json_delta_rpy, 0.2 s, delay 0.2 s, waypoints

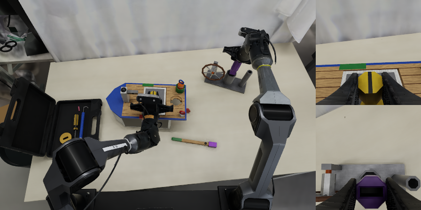R 550 -374 188, 42 -17 -89, -38 -92 0, 32. L 394 5 167, 94 -8 -34, -9 -100 0, 26. Camera 0 -11 866, 45 0 -90, -3 -100 -1

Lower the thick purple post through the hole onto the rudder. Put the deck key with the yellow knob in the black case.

{"right": {"position": {"x": 0.6, "y": 2.1, "z": 10.2}, "rotation": {"roll": -0.2, "pitch": -1.3, "yaw": 0.4}, "grip": 0.00}, "left": {"position": {"x": -1.0, "y": -0.8, "z": 9.3}, "rotation": {"roll": -0.6, "pitch": 0.5, "yaw": -0.4}, "grip": 0.00}}
